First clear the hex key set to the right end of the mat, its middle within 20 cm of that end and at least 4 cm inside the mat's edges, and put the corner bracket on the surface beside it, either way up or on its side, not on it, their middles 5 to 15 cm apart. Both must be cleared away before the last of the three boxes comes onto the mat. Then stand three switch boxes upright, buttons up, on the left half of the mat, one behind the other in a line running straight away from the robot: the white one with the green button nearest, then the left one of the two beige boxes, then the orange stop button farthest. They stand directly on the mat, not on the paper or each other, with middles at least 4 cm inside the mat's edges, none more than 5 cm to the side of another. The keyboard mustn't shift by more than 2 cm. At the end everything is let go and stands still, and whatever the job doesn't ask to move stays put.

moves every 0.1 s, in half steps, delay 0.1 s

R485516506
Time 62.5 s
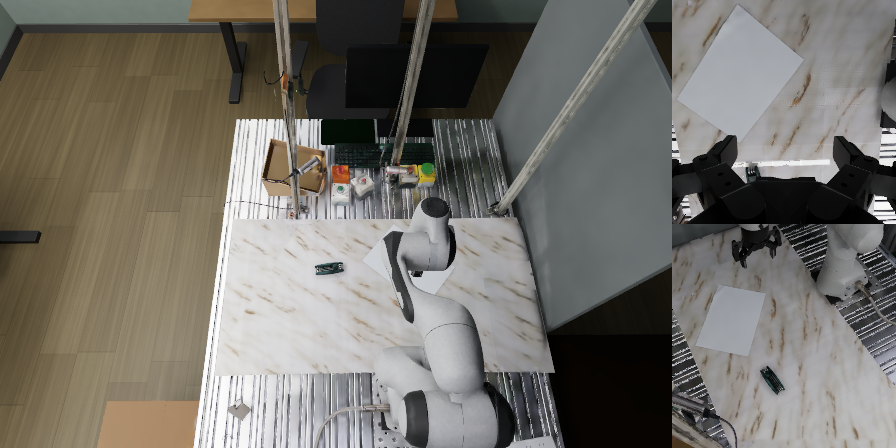C563 R558815379500600498497498400085e556730263

R469530510500498500500
R453546518500496500500
R451548519500496500500
R452546521500496500500
R451546519
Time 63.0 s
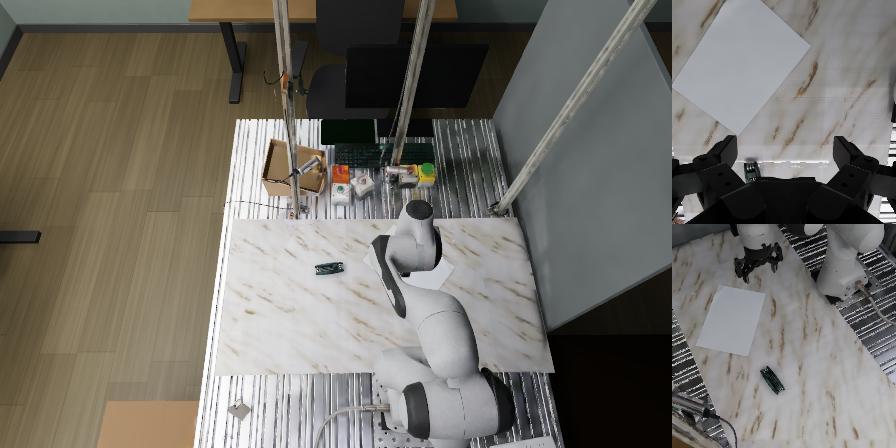C563 R549824382500600498500498400085e556728268

R451546519501496502500
R451548519
R453548518500496500500
R451548519
R450546520502496499500
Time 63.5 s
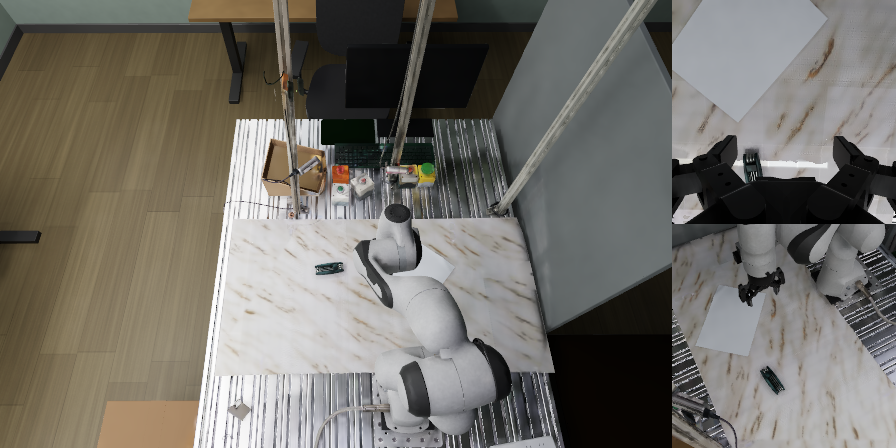C563 R537836386500600498504498400085e555724280

R450546520
R450546518501498502500
R451546519498496501500
R452546521500496500500
R450546520500496500500
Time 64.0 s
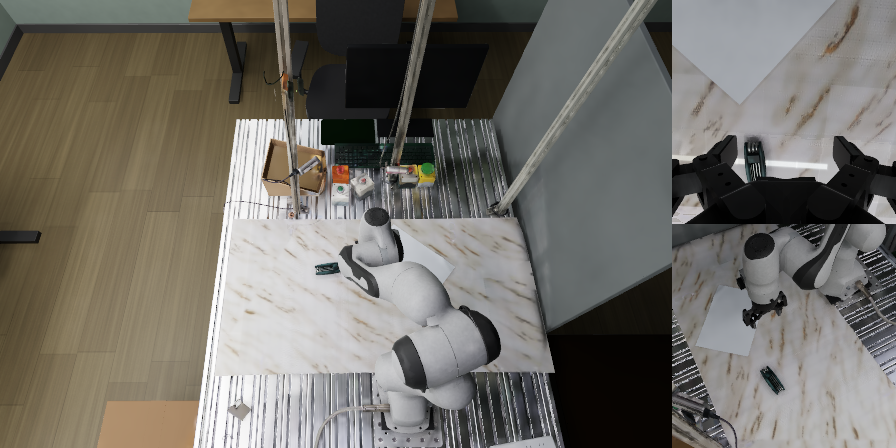C563 R523849391500600499508499400085e552722297

R451548519
R454546520500496500500
R452546521
R451548519502496499500
R451548519
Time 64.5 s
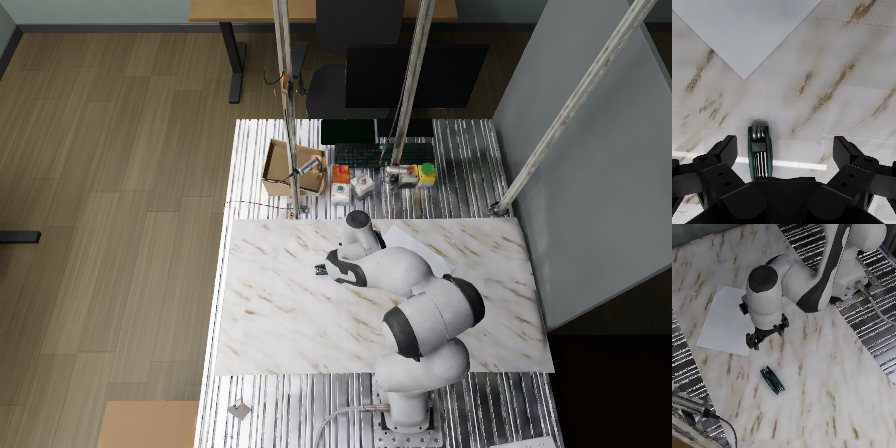C563 R512860395500600499511499401085e548724312

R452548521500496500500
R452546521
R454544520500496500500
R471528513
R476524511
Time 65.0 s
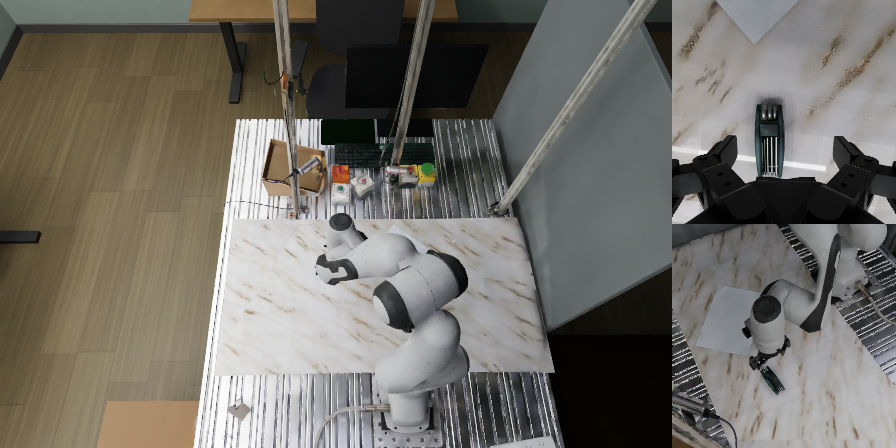C563 R500872399500600499515499401085e544729328

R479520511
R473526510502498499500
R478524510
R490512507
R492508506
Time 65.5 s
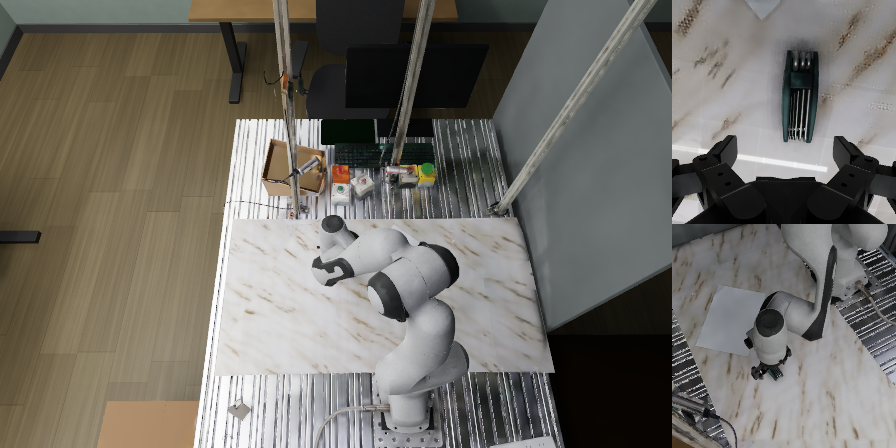C563 R495877401500600500516500401085e541732334

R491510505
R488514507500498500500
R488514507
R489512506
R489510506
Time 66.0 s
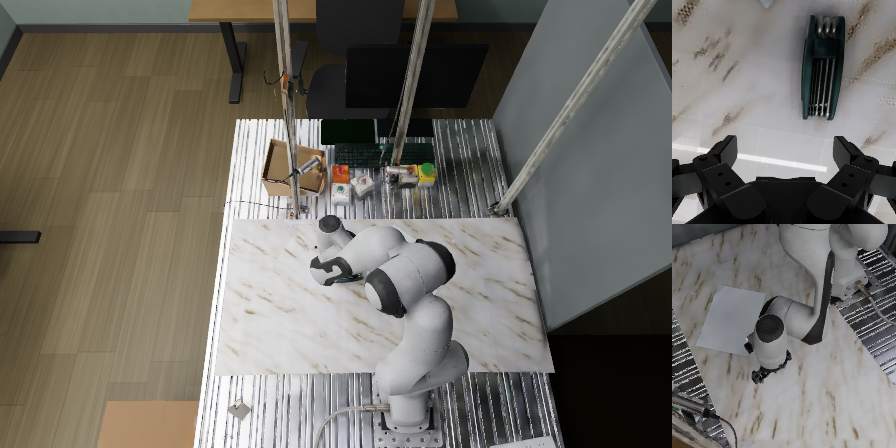C563 R492879402500600500517500401085e540734337

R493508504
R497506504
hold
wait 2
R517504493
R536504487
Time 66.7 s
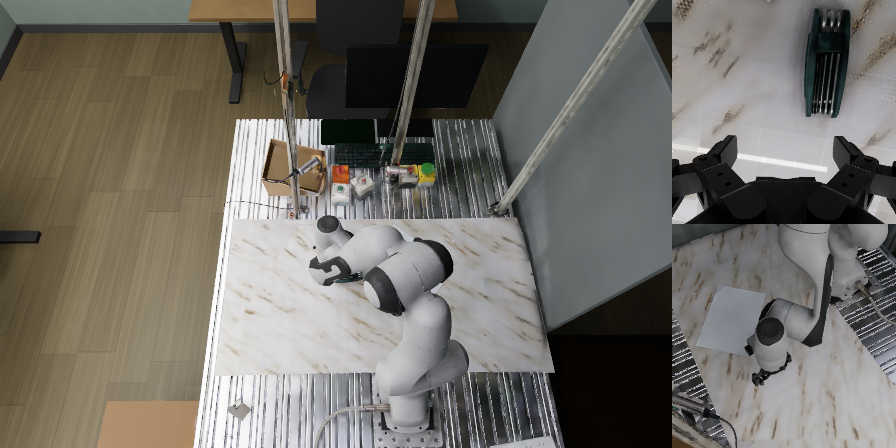C563 R492880402500600500516500401085e540734338

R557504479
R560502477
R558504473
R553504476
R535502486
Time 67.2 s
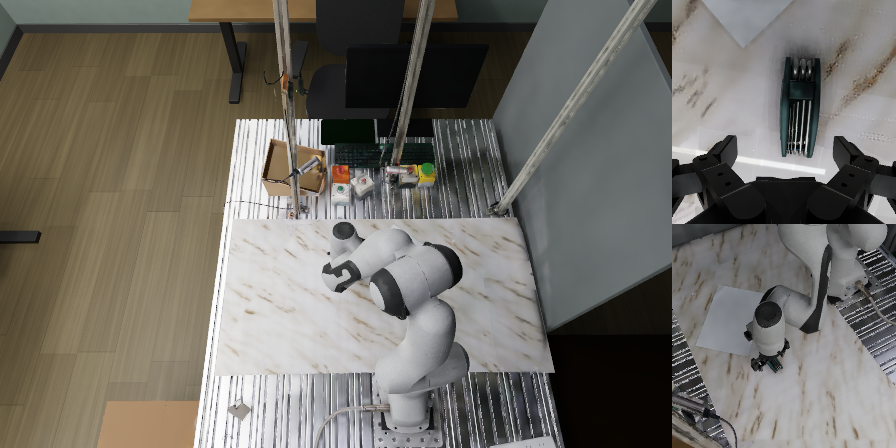C563 R505882397500600500516500401085e543732335

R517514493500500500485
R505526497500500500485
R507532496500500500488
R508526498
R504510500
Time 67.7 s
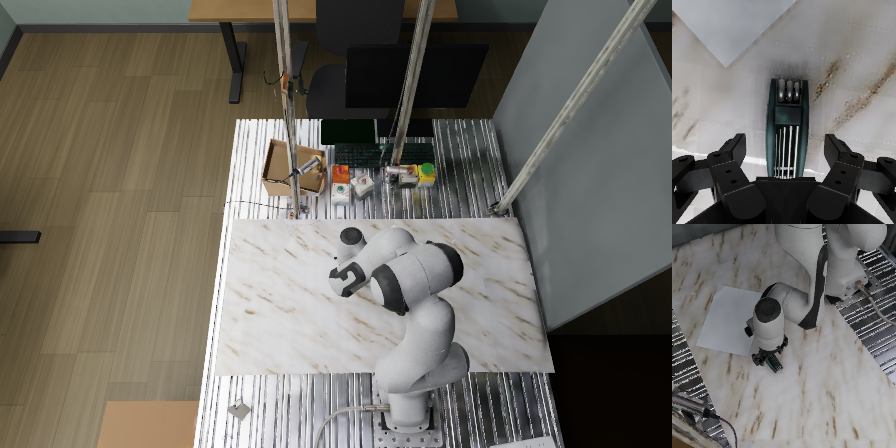C563 R510888395500600500516500401070e544734338

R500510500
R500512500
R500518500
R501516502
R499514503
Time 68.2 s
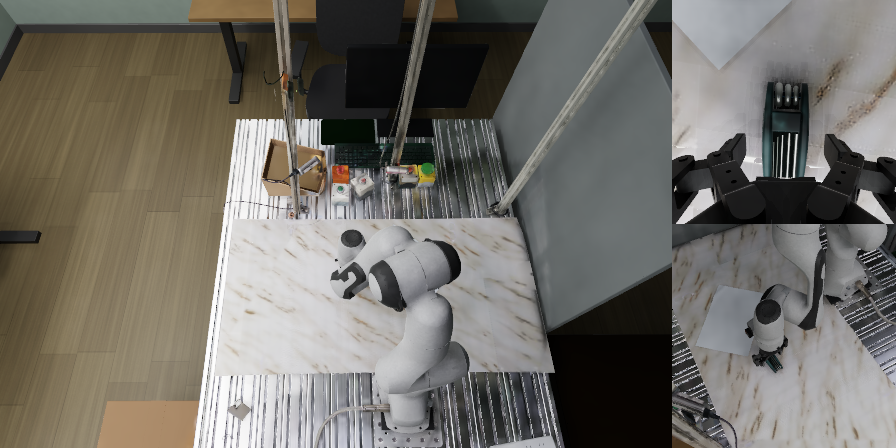C563 R510890395500600500516500401070e543735340

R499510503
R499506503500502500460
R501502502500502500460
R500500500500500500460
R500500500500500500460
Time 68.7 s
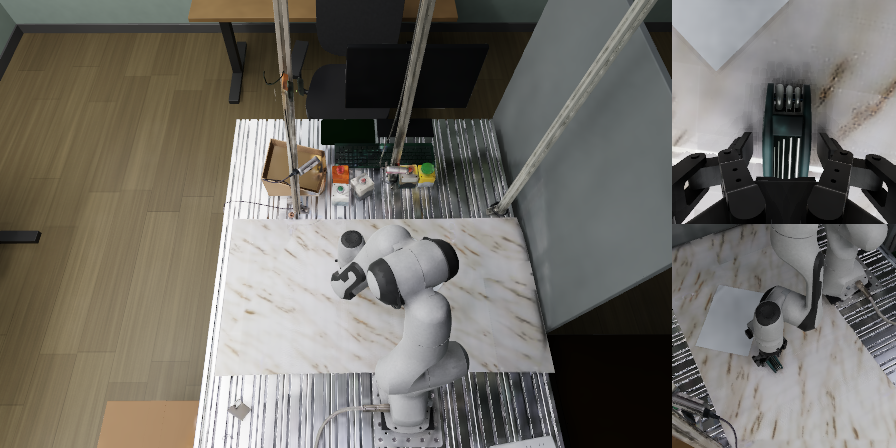C563 R510892395500600500516500401049e542736341

R500500500500500500460
R500500500500500500460
R500500500500500500460
R500478500500500500460
R502454499
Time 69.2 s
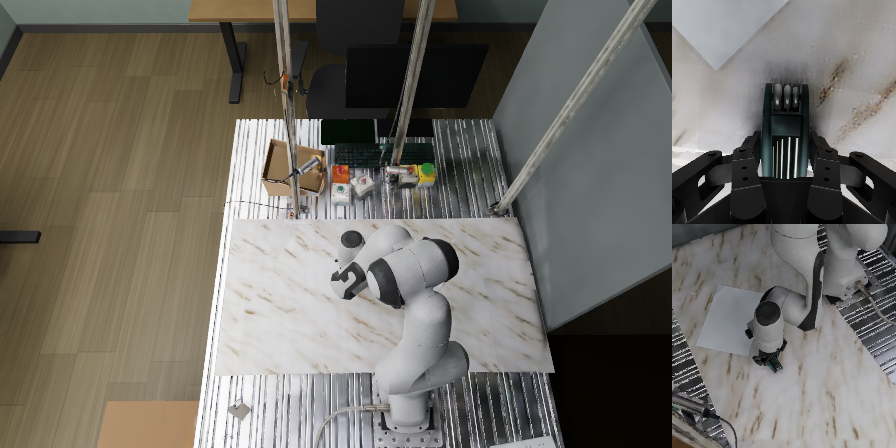C563 R510892395500600500516500401040e543735340

R517434498
R531432495
R554458494
R562476494498502501490
R570492494
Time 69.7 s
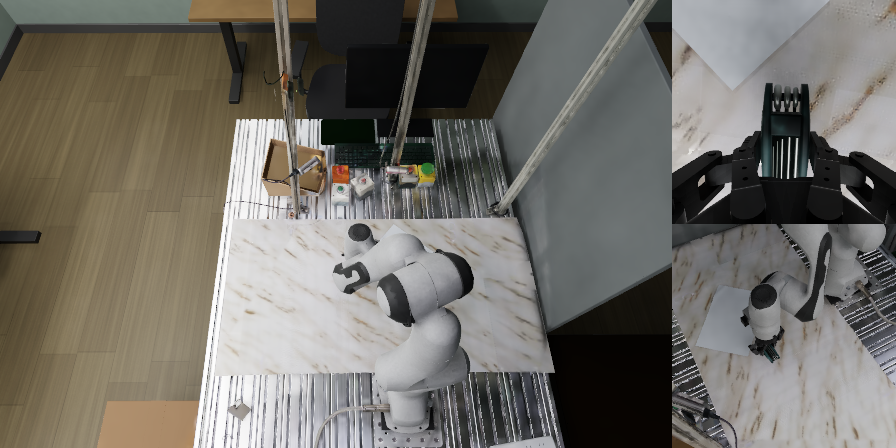C563 R518879395500600500515500401040e547729329

R570494494501502502490
R568496495
R570496494
R570496494500502500490
R571496496
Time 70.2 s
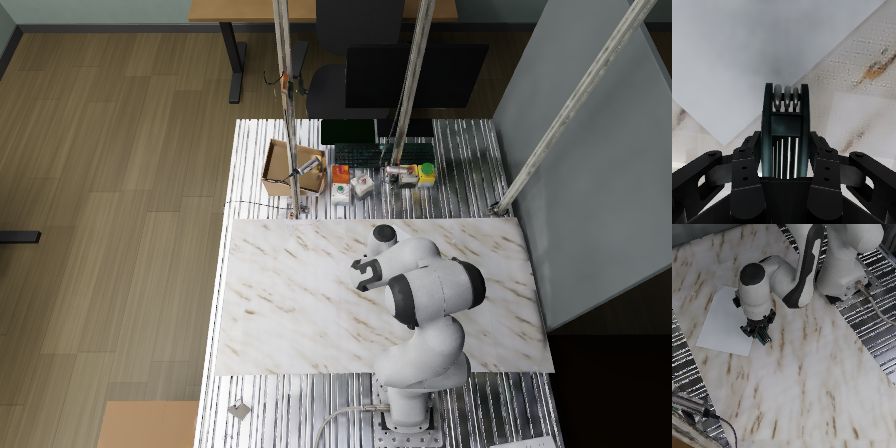C563 R536879394500600500513500401040e552727325

R570496494500502500490
R569496497
R568496495500502500490
R570498494
R570498494500502500490
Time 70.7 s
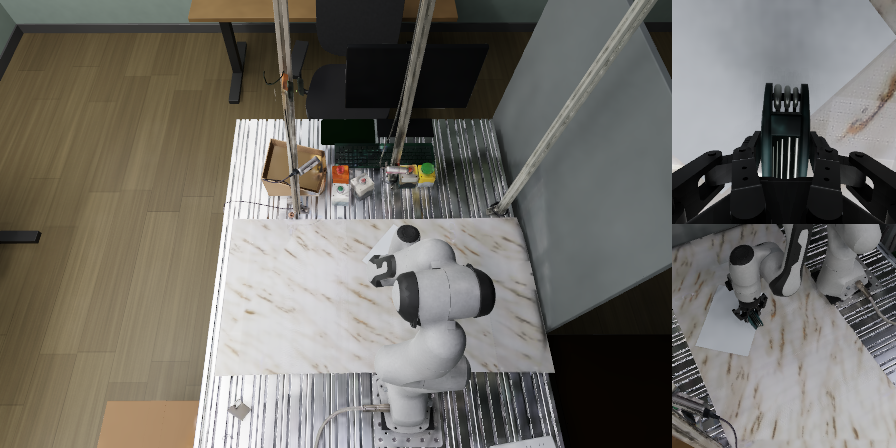C563 R554879393500600499511499401040e556726324

R571496496
R569496497
R569496497501502502490
R569496497
R569498497500502500490
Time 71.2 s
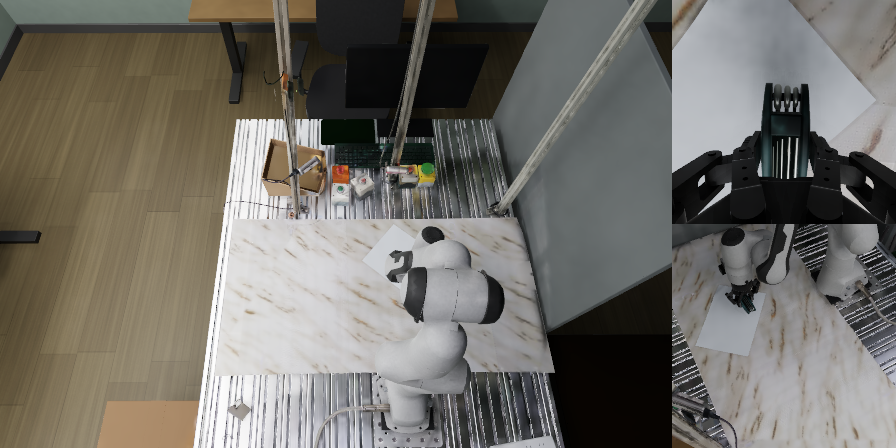C563 R573878392500600500509500400040e561726323

R569500497
R569500497500502500490
R569500497
R569498497
R567500498500502500490
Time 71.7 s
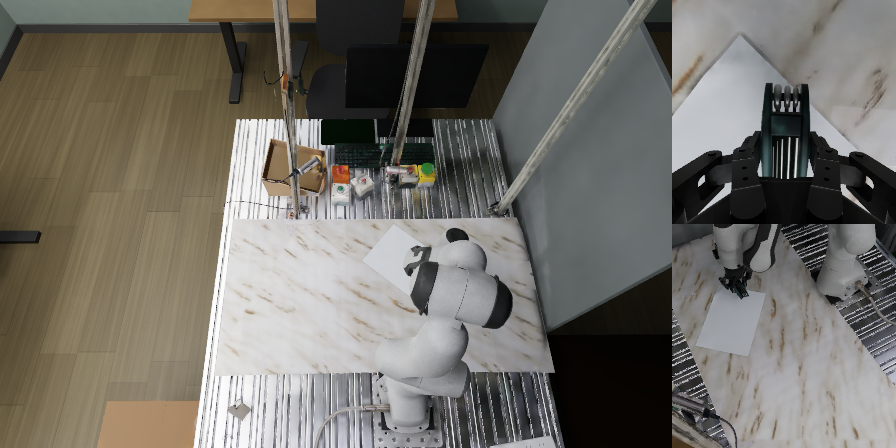C563 R591878391500600500507500400040e565727324

R569500497
R569500497
R570498499498502501490
R570498499
R568498500501502502490
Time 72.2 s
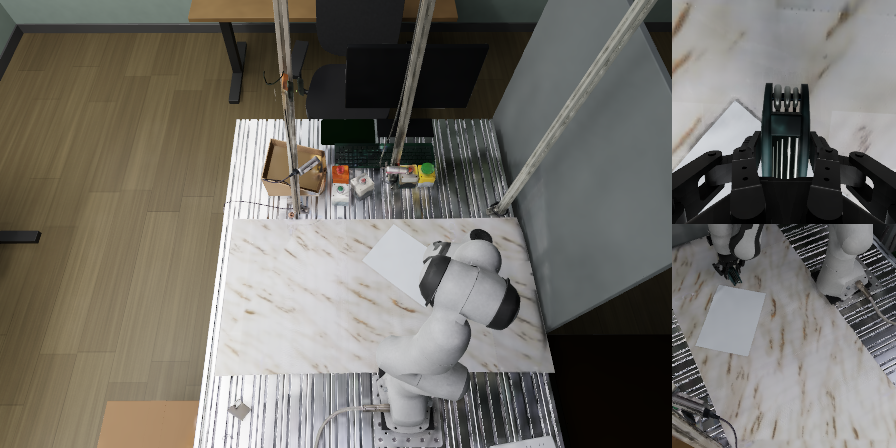C563 R611878390500600500505499400040e571729327

R567500498
R569500497500502500490
R569500497
R568498500498502501490
R569498497
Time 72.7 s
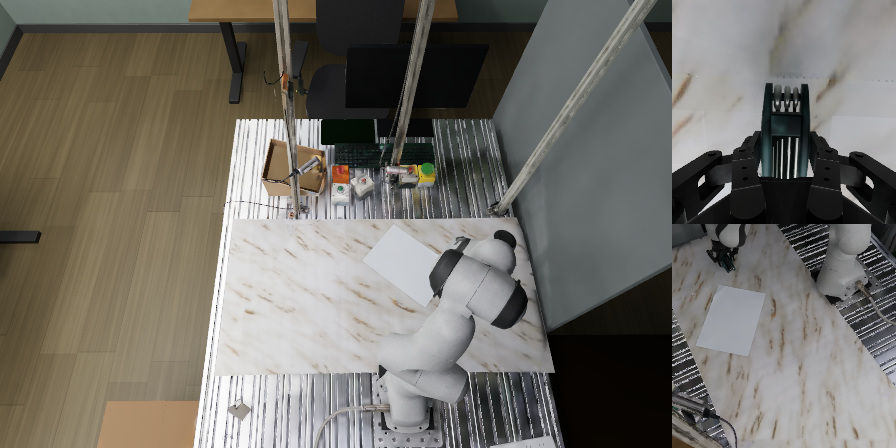C563 R627879389501600500503500400040e577731329

R570498499
R568500500501502502490
R568500500
R565508499
R561516499500502500490
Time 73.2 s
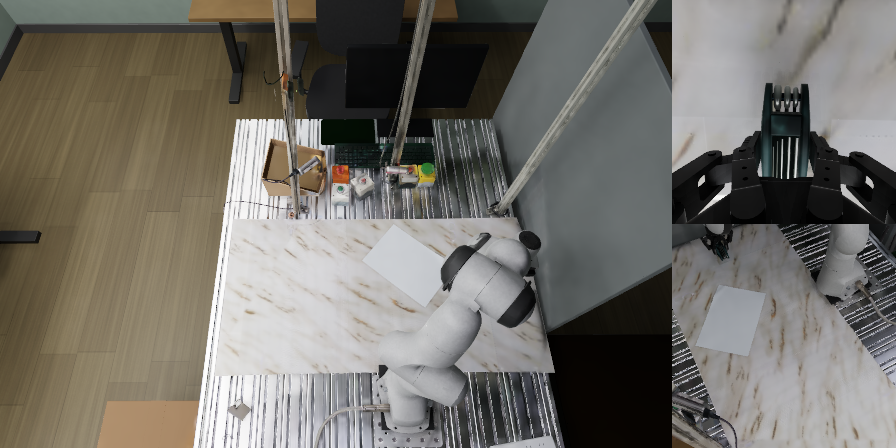C563 R646879388500600500502500400040e584735332

R535516502
R520522503
R511526503
R516532500
R514528501
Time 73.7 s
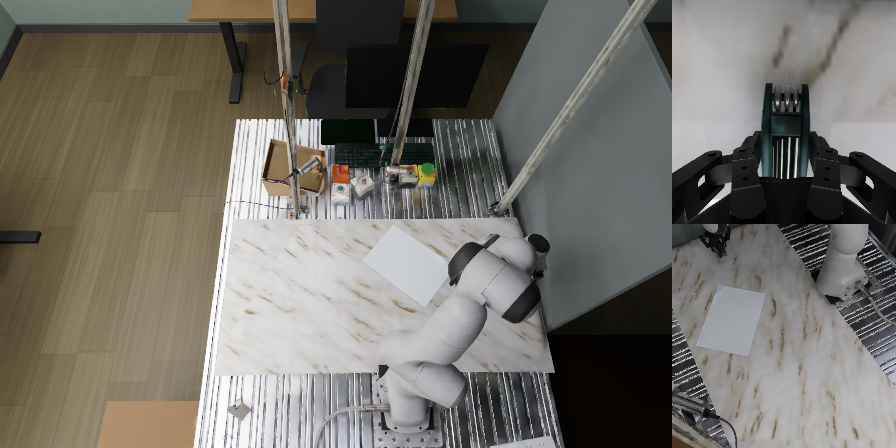C563 R654886387500600499501499400040e590740336

R506510503
R502506504
R499510503
R501514502
R502516504
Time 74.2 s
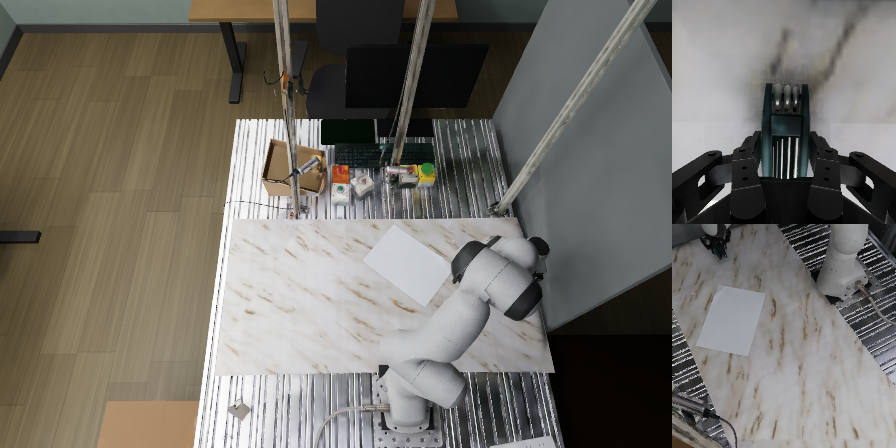C563 R655889387500600499501499400040e592743338

R502512504
R501512502
R499508503501502502525
R499504503501502502525
R499504503501500502525
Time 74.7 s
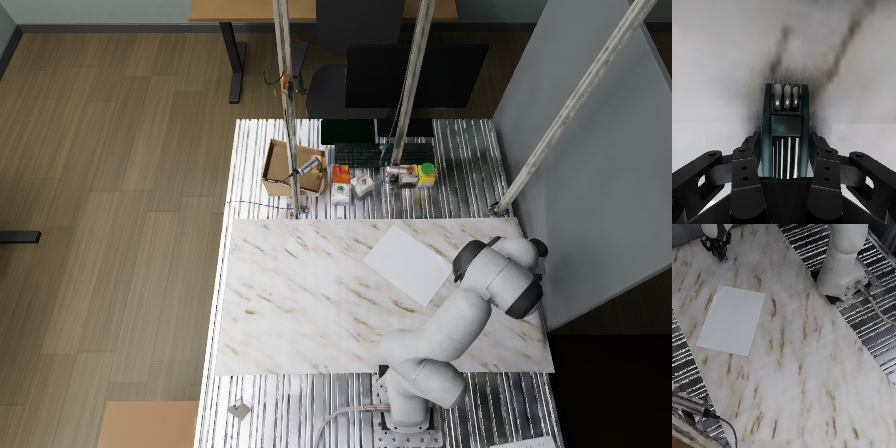C563 R655892387500600499500499400043e594745339

R501502502501500502519
R501500502500500500510
hold
hold
hold
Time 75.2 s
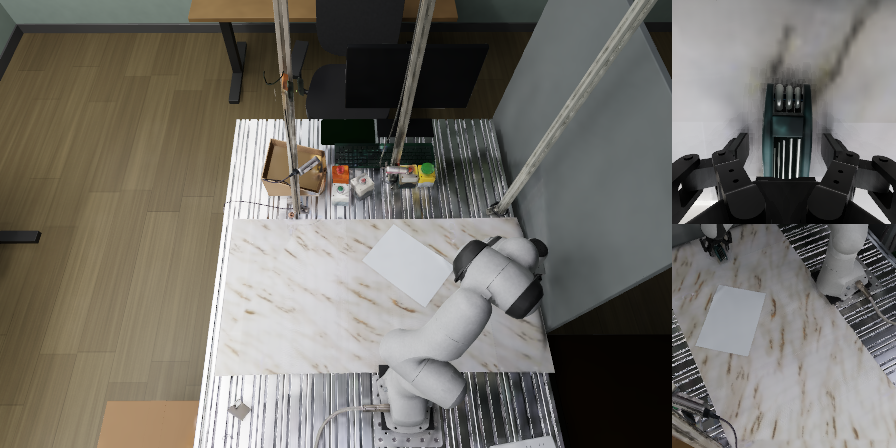C563 R655892387500600500500500400065e594745339

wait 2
R500476500
R500452500
R490430499500498500520
R478428496500494500520
R451458493500488500517
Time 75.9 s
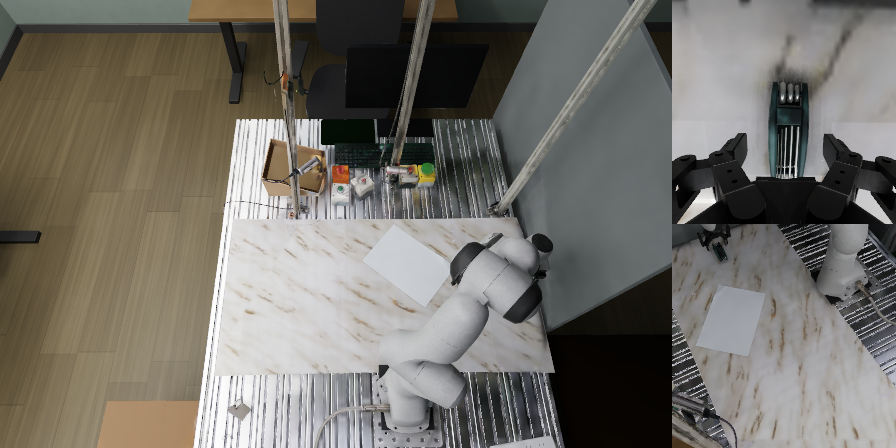C563 R655882388500600500502500400072e590740335

R433478493500484500509
R426492494500484500500
R430492497502484499500
R431494494502482499500
R428500493500480500500
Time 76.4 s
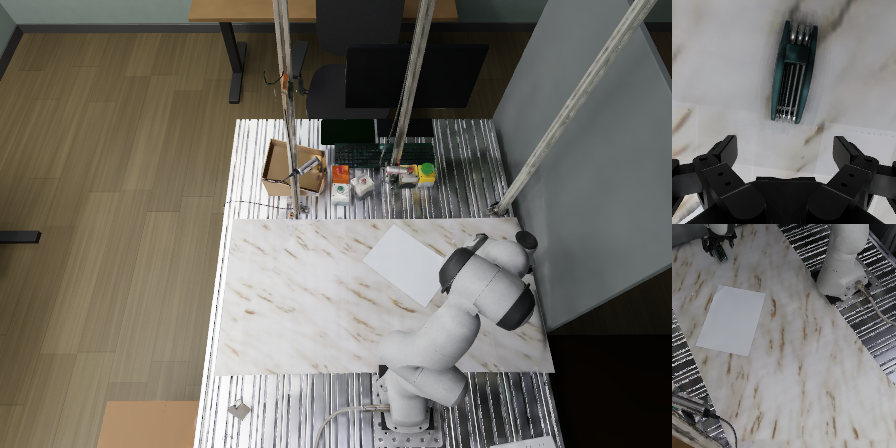C563 R637877387499600500518500402085e581733329

R426500494500482500500
R429498495502482499500
R428496493502482499500
R428498493502482499500
R430498497500482500500
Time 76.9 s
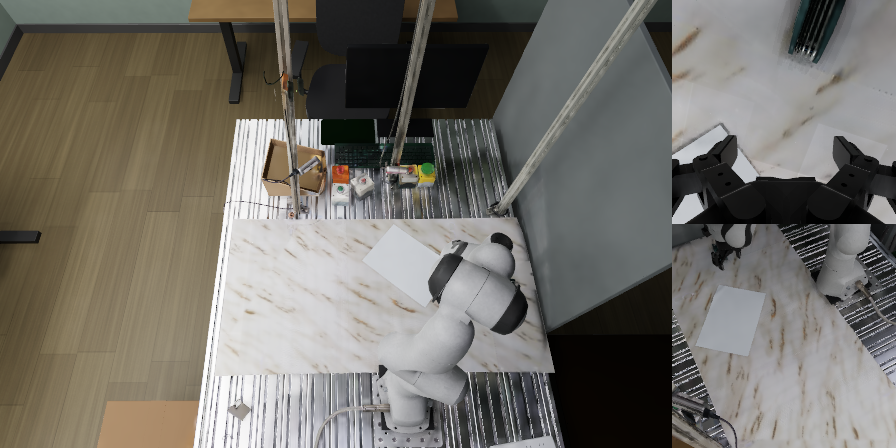C563 R618877386499600500534500406085e574729325

R429500495500482500500
R428498493502482499500
R428498493502482499500
R428498493500482500500
R429498495500482500500
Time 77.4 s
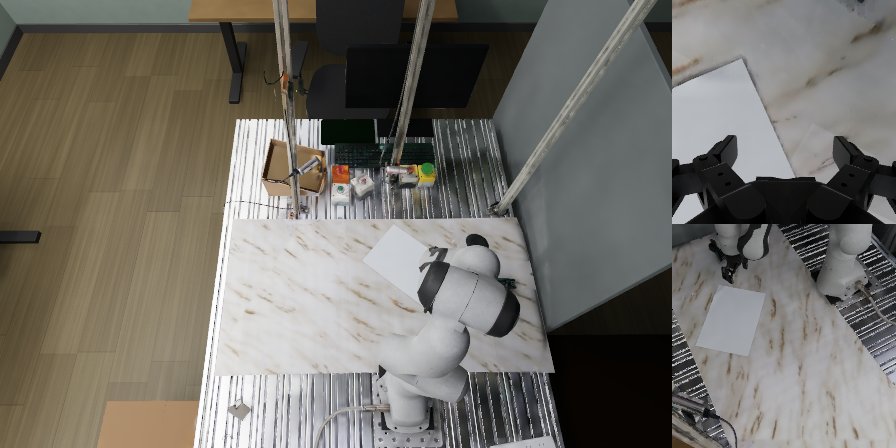C563 R601878385499600499549500413085e568727321

R430498497502482499500
R428500493502482499500
R428500493502482499500
R429498495500482500500
R429498495500484500500
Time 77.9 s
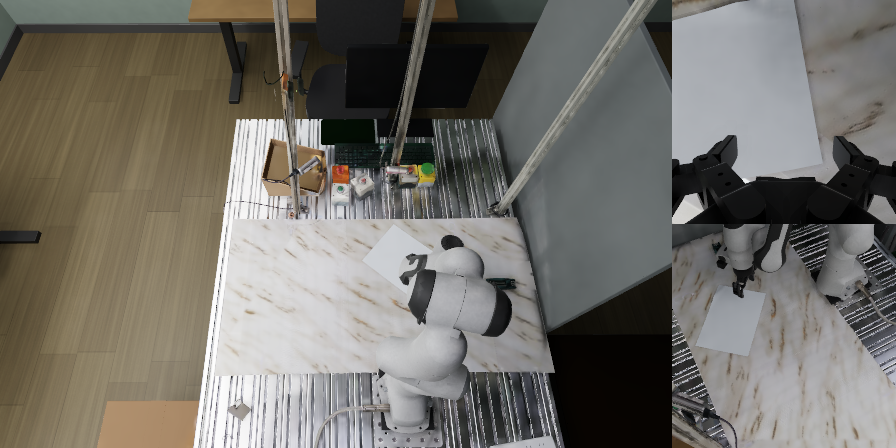C563 R583878384500600500563500422085e562725319

R429498495500484500500
R428498493502482499500
R429498495502482499500
R428498493500484500500
R429500495500484500500
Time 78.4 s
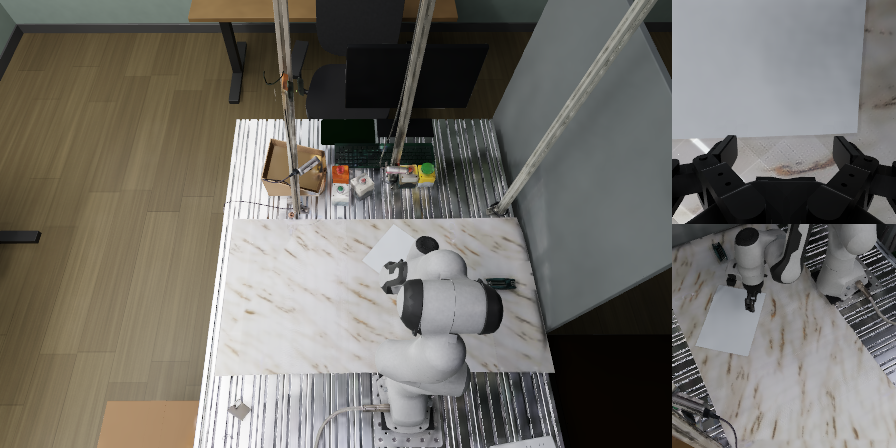C563 R564878383500600500575500434085e557724316

R429498495501482502500
R430498492501482502500
R429498490500482500500
R431500490502482499500
R432500487502482499500
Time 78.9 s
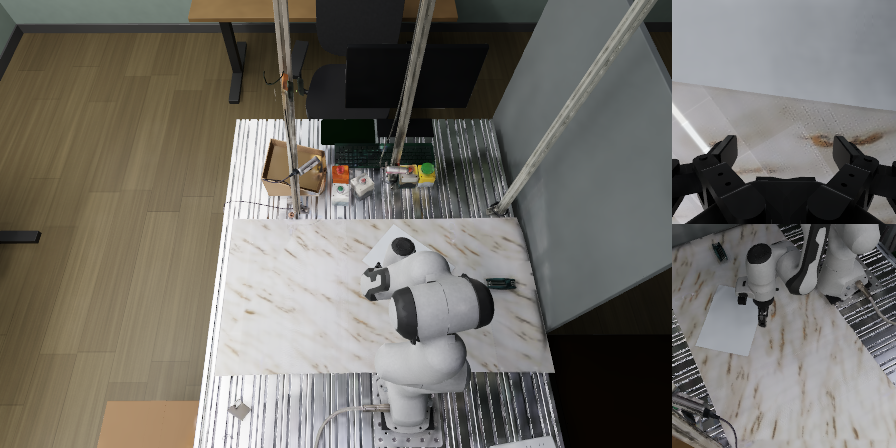C563 R543878382500600500586500450085e552724315

R432500484500482500500
R433500481500484500500
R431500478500484500500
R432500475500482500500
R434500474500482500500
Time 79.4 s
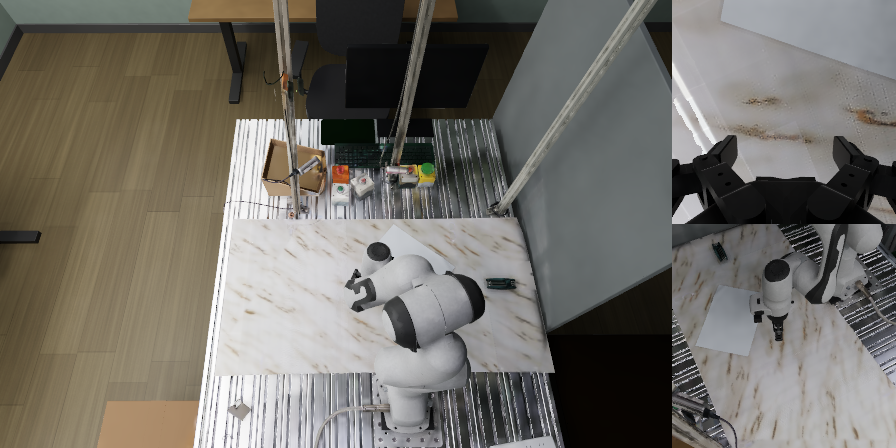C563 R527878377500600500593500464085e549724314

R438500470500484500500
R439500467500484500500
R437500463500482500500
R441500461500482500500
R444500460501482502500
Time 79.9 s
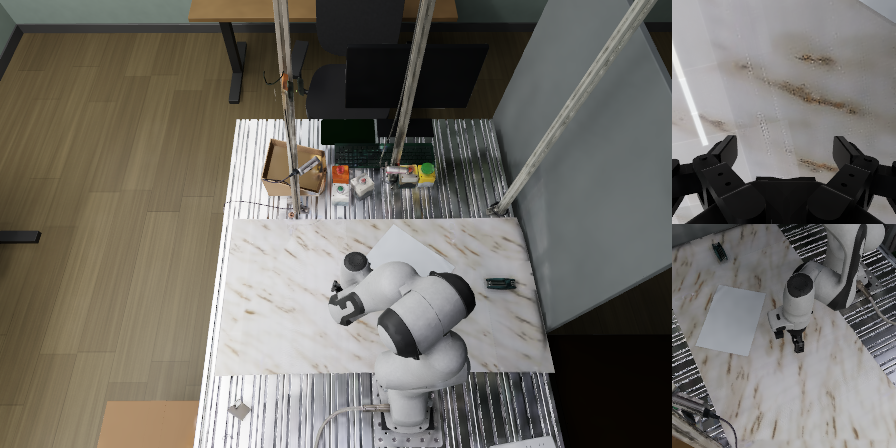C563 R510878369500600500598500480085e545724312

R445500457501484502500
R448500453500482500500
R449500452500482500500
R449500452500484500500
R450500450500484500500
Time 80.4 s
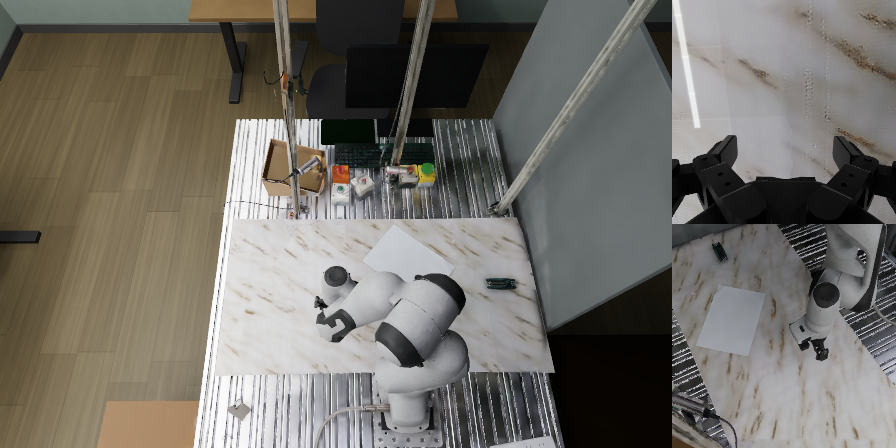C563 R495878356500600500600500499085e541724309

R450500450500482500500
R452500449500482500500
R451500451500482500500
R452502449500482500500
R450502450500484500500
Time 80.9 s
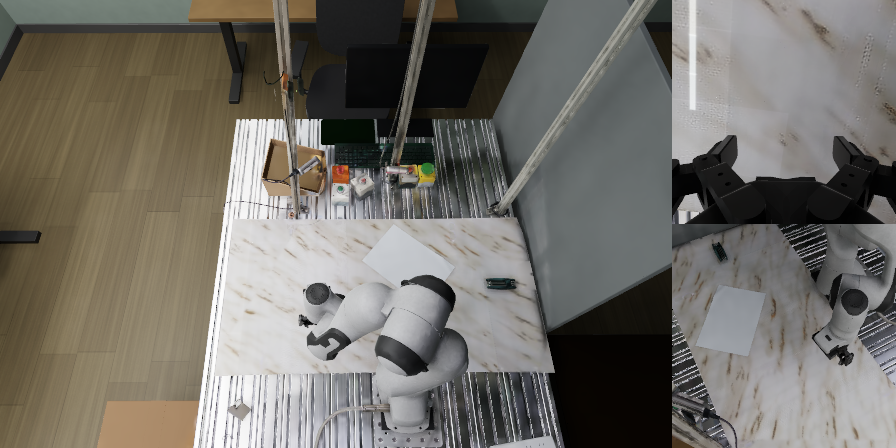C563 R483878345500600500599500515085e539724307

R452502449500484500500
R450502450500482500500
R453502450500482500500
R451502451499482498500
R451502451499482498500
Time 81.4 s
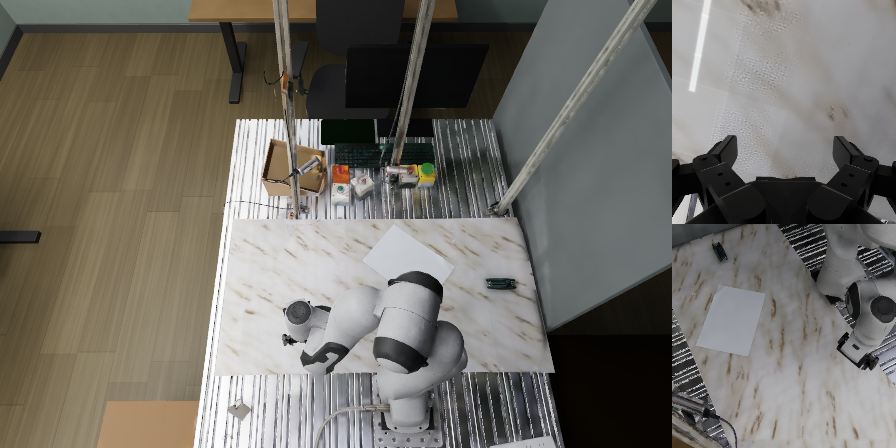C563 R470878331499600500595501531085e535726309

R450500450500484500500
R452502449500484500500
R452502449500482500500
R448502451500482500500
R452502453500482500500
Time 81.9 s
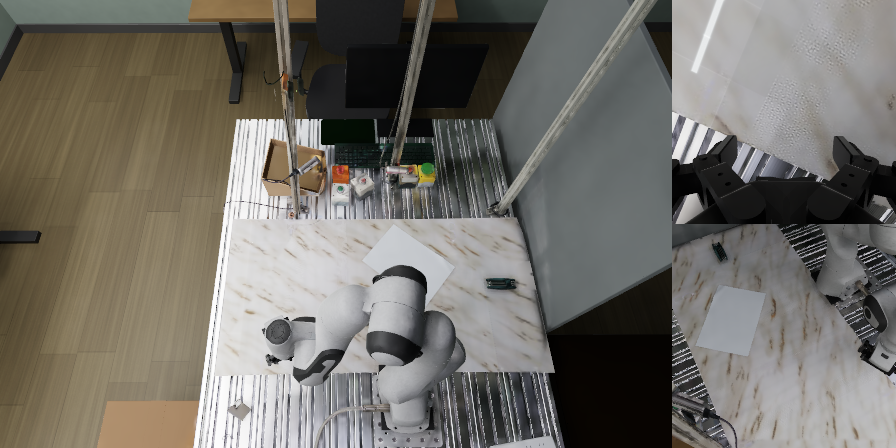C563 R456878318499600499588501547085e530728314

R454502452501482497500
R451502451502482499500
R448502451500482500500
R451504451500484500500
R452502453499484498500
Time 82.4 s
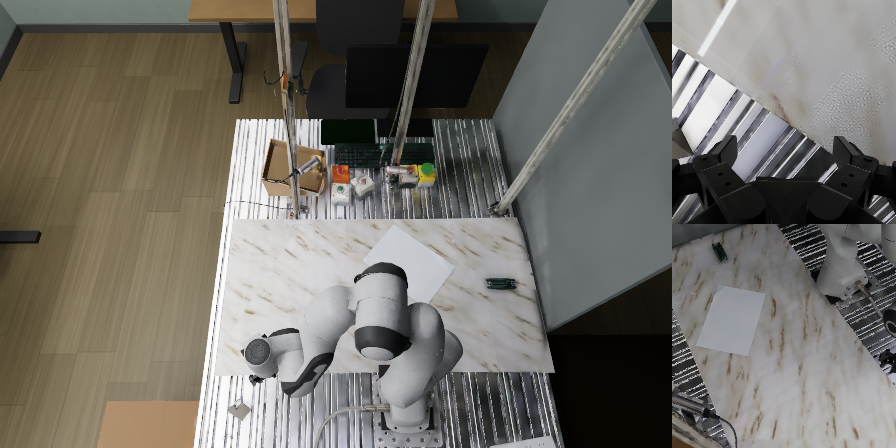C563 R442879303499600499578501562085e521733317

R449502452502482499500
R450502450500482500500
R450504450500482500500
R451502451500482500500
R453502455502482499500
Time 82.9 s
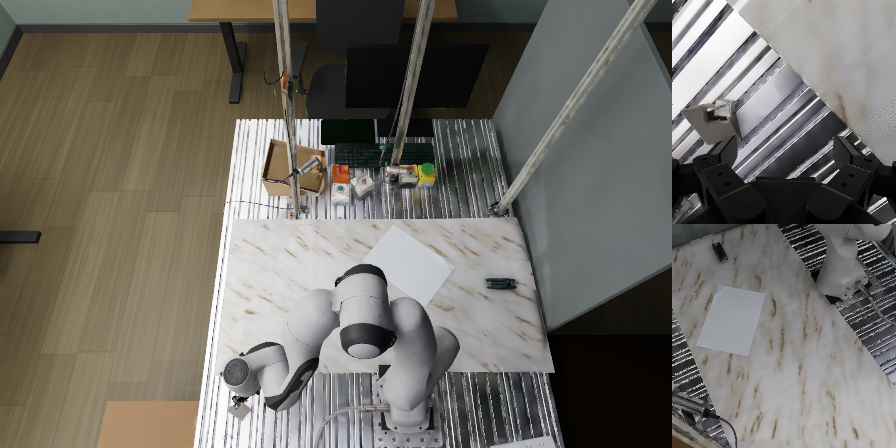C563 R431879291499600499568501573085e513738318

R459502458502484499500
R469502471502488499500
R475502479500492500500
R481502481500492500500
R482502480499492498500
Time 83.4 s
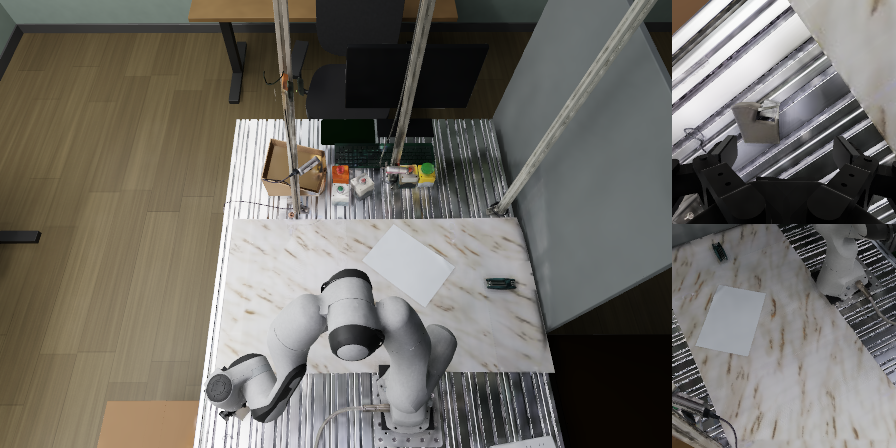C563 R422879283500600500559501580085e506742318

R484502483499494498500
R487502489500496500500
R492502489500496500500
R495502491
R494500492500496500500
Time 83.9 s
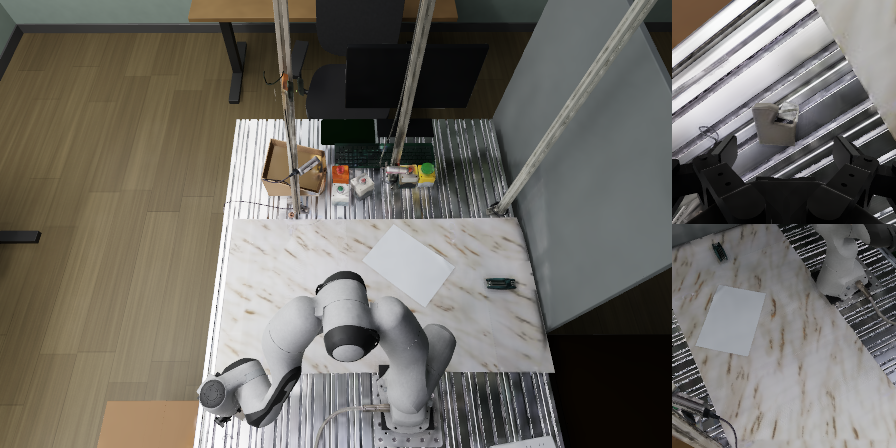C563 R418879279500600499556501583085e503745318

R491502491
R492502489500496500500
R494502492
hold
hold
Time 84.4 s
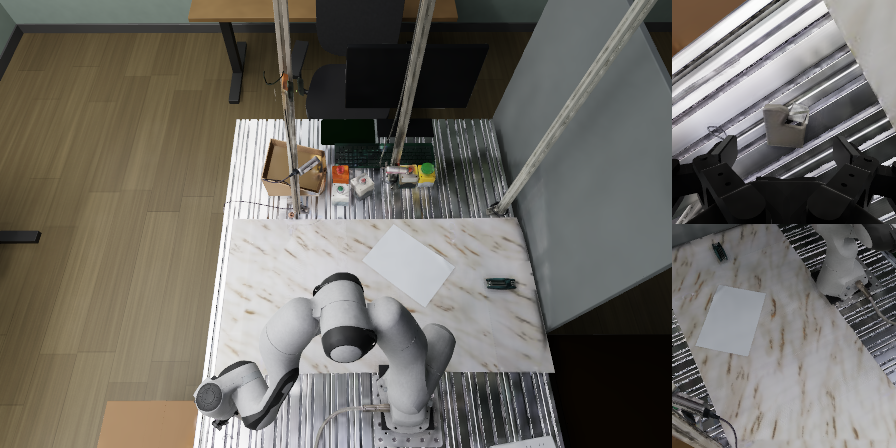C563 R416879278500600499554501584085e501746317

hold
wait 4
R501516502500508500500
R501534502502516499500
R500542500500512500490
R497534499500508500490
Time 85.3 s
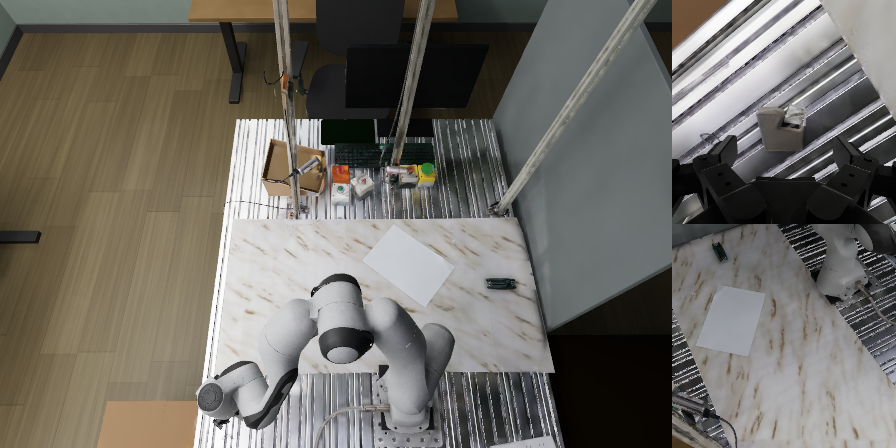C563 R417883278501600500559500581084e500747317

R496522502501506502493
R498518501501504502500
R500514496
R498512501
R497510504
